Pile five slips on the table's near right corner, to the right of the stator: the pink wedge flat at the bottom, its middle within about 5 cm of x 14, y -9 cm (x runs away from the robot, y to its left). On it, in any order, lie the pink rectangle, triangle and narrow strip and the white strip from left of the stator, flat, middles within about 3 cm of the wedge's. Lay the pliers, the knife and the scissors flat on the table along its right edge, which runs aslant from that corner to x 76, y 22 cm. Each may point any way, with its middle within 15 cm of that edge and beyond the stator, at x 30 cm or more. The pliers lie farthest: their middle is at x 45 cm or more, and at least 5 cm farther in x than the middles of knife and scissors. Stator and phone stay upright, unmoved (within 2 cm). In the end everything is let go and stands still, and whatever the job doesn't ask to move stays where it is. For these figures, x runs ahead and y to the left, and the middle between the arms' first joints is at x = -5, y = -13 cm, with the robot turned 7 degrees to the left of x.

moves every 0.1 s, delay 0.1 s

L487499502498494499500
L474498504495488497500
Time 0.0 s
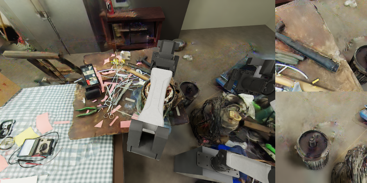C558 R622630334519567572597499475074 L536625361521565573596501472074

L462498505492483495500
L457503503489480494500
L458511498485480494500
L461516493484481493500
L461516490483481492500
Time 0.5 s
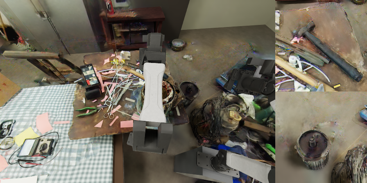C558 R622630334519567572597499475074 L518620366505567574600495498074

L461516488484480492500
L462516486484480491500
L463518485484480491500
L464520483483480490500
L464521482483480490500
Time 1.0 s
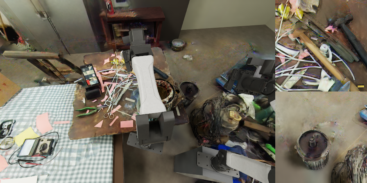C558 R622630334519567572597499475074 L500621364491576565596488527074

L465522479483480490500
L467523477484481490500
L468524476484481490500
L469524476484481490500
L469523476484481489500
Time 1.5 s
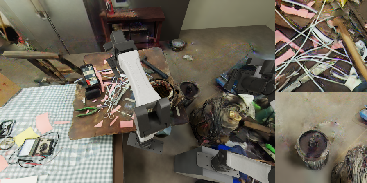C558 R622630334519567572597499475074 L481627358482586548582486555074

L469522476485480489500
L469522474485480489500
L470521473486480489500
L470521473486480489500
L470520473487480489500
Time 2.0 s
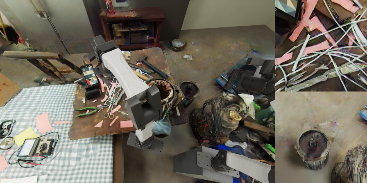C558 R622630334519567572597499475074 L467632351481592533565487575074

L471520473488480489500
L471520472488479489500
L472520472489479489500
L471520473489479489500
L471521474490479489500
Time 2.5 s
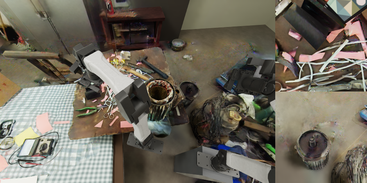C558 R622630334519567572597499475074 L451637342483597518539490591074

L471522475490479489500
L472524476491479489500
L472525477491479488500
L473526477492479488500
L473526478493479488500
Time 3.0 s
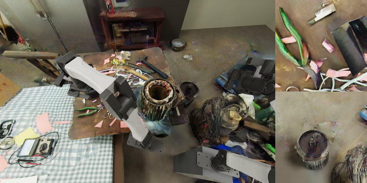C558 R622630334519567572597499475074 L437643335489599509515493599074

L485521483494485491500
L488519485494486491500
L491518486495487492500
L489519488495488492500
L492519488496490492500
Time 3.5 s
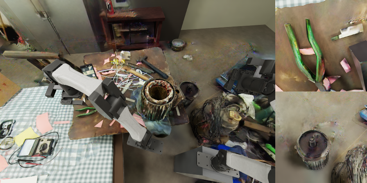C558 R622630334519567572597499475074 L428649330494600504496496600074

L494518488496491492500
L496516490496492493500
L497515492496493493500
L497515492497494493500
L498515492497494493500
